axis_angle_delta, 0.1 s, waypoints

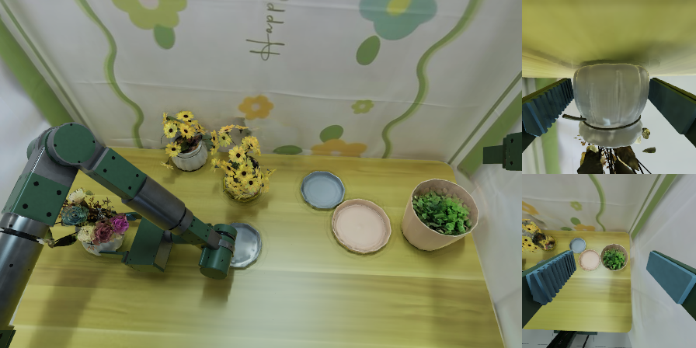R 386 -363 403, 56 2 -83, 4 -100 0, 86. L 391 339 29, 9 93 -34, -100 9 1, 86. Camera 64 -17 818, 55 3 -84, 6 -100 0

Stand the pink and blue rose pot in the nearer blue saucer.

right position: 0.0 0.0 0.0
left position: 0.0 0.3 0.0; rotation: -0.31 -0.75 -0.59 1.1; gripper: 8.3
